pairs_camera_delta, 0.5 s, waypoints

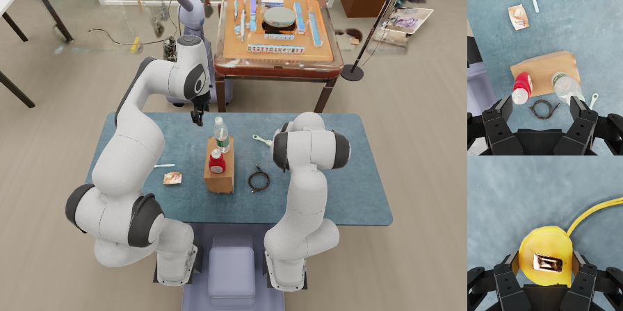R 345 13 1360, 1 50 87, 69 62 -36, 61. L -118 -154 968, 2 51 86, 26 -83 49, 70. Camera 1224, -1 -50 -87

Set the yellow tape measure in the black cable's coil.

R: position x=+2 y=+2 z=+7 rotation rx=-0.4 ry=+0.3 rz=-0.2 grip=-40 | L: position x=+0 y=-1 z=+1 rotation rx=+0.6 ry=+0.1 rz=-0.1 grip=-1
